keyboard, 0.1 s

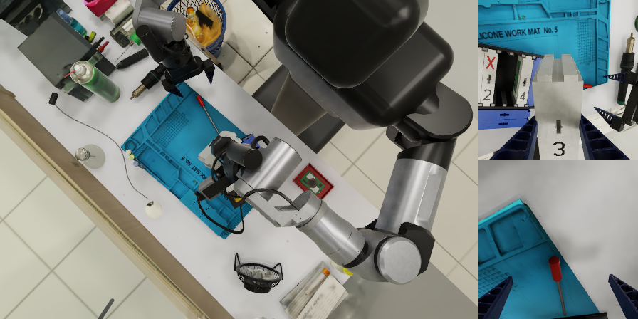R -143 996 314, 16 96 -22, 91 -6 41, 102. L -43 800 80, -36 91 21, -63 -40 67, 43. Camera 1051, 0 100 8, 100 0 0

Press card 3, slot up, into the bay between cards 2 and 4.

R> d1 f3 s5 q1 j1 L> x14
